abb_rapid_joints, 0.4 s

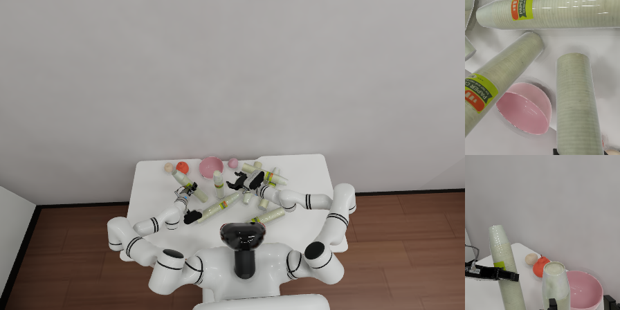R joints 55 75 -155 -107 -3 28 87, 431 21 283, 58 66 -48, 74 -67 -3, 59. L joints -30 -71 151 104 2 -45 55, 452 249 169, 74 -9 -67, -26 88 -41, 47. Camera -124 31 1406, 52 -1 -85, -5 -100 -2
T_ROB_R: MoveAbsJ [54.8,75.0,-155.2,-107.1,-2.9,27.8,87.3], vmax, fine, tool0;
T_ROB_R: g_MoveTo 58.9;
T_ROB_L: MoveAbsJ [-30.1,-71.2,151.1,104.2,2.4,-44.7,54.6], vmax, fine, tool0;
T_ROB_L: g_MoveTo 47.5;

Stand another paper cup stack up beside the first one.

T_ROB_R: MoveAbsJ [54.0,74.9,-155.1,-107.5,-3.2,28.2,87.4], vmax, fine, tool0;
T_ROB_R: g_MoveTo 60.0;
T_ROB_L: MoveAbsJ [-33.5,-86.7,156.1,102.1,15.6,-67.2,61.6], vmax, fine, tool0;
T_ROB_L: g_MoveTo 39.8;
